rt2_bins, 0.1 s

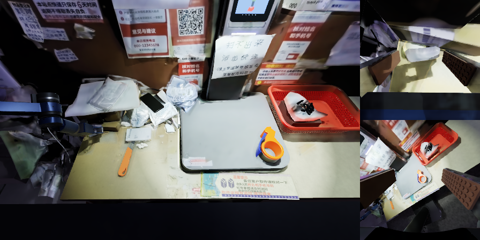R 249 -508 540, 57 -1 -82, -52 -78 -36, 75. L 500 435 20, 45 6 -89, 16 -99 1, 75. Base. Head 0 53. Camera 23 1 760, 60 -1 -80, -1 -100 0

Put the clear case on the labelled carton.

0 128 128 128 128 128 128 1 128 128 127 128 128 128 0 128 128 128 128 128
